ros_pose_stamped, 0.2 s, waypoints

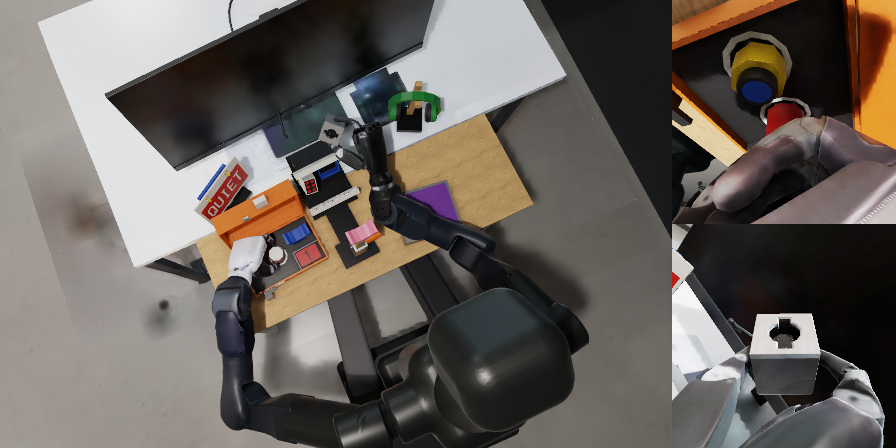R 590 -24 257, 82 56 -4, 43 -59 68, 45, tips 17 87 173, 17 147 187, 0 92 117, -19 97 120, -36 104 117. L 423 222 75, -14 -48 -86, 96 -29 0, 46, tips -4 88 165, -3 151 177, 10 97 113, 24 100 112, 41 104 109. Camera 177 167 1456, 18 -8 -98, -44 -90 0
right_pose: {position: {x: 0.5897, y: -0.0244, z: 0.2568}, orientation: {x: 0.560, y: 0.451, z: 0.692, w: 0.054}}
right_gripper: {position: 0.0452}
right_thumb: {thumb_x: 0.0166, thumb_y: 0.0868, thumb_z: 0.1726}
right_index: {index_x: 0.0171, index_y: 0.1467, index_z: 0.1871}
right_middle: {middle_x: -0.0001, middle_y: 0.0925, middle_z: 0.1170}
right_ring: {ring_x: -0.0185, ring_y: 0.0974, ring_z: 0.1198}
right_little: {little_x: -0.0359, little_y: 0.1035, little_z: 0.1169}
left_pose: {position: {x: 0.4225, y: 0.2217, z: 0.0751}, orientation: {x: 0.775, y: 0.575, z: -0.208, w: 0.157}}
left_gripper: {position: 0.0460}
left_thumb: {thumb_x: -0.0043, thumb_y: 0.0876, thumb_z: 0.1652}
left_index: {index_x: -0.0034, index_y: 0.1506, index_z: 0.1766}
left_middle: {middle_x: 0.0097, middle_y: 0.0970, middle_z: 0.1127}
left_ring: {ring_x: 0.0244, ring_y: 0.1001, ring_z: 0.1122}
left_little: {little_x: 0.0412, little_y: 0.1038, little_z: 0.1087}

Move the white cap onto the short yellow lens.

right_pose: {position: {x: 0.5897, y: -0.0245, z: 0.2566}, orientation: {x: 0.561, y: 0.451, z: 0.692, w: 0.053}}
right_gripper: {position: 0.0000}
right_thumb: {thumb_x: 0.0166, thumb_y: 0.0864, thumb_z: 0.1727}
right_index: {index_x: 0.0170, index_y: 0.1465, index_z: 0.1871}
right_middle: {middle_x: 0.0000, middle_y: 0.0925, middle_z: 0.1169}
left_pose: {position: {x: 0.4226, y: 0.2218, z: 0.0731}, orientation: {x: 0.776, y: 0.574, z: -0.208, w: 0.157}}
left_gripper: {position: 0.0526}
left_thumb: {thumb_x: -0.0041, thumb_y: 0.0884, thumb_z: 0.1650}
left_index: {index_x: -0.0033, index_y: 0.1505, index_z: 0.1766}
left_little: {little_x: 0.0412, little_y: 0.1039, little_z: 0.1086}
